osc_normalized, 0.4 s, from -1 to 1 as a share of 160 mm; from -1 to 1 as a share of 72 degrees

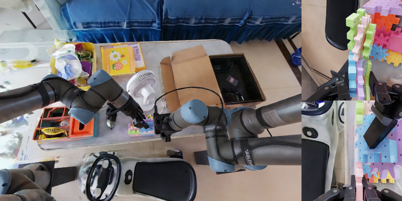R 159 -123 99, 0 29 -96, 100 -2 0, 12. L 192 -58 143, -42 -54 -73, 87 -1 -49, 35. Camera 33 -14 827, 37 -11 -92, -11 -99 7

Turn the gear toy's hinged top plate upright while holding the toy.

[0.000, 0.000, 0.000, 0.000, 0.000, 0.000, 1.00, 0.001, 0.000, -0.001, 0.000, 0.000, 0.000, 1.00]
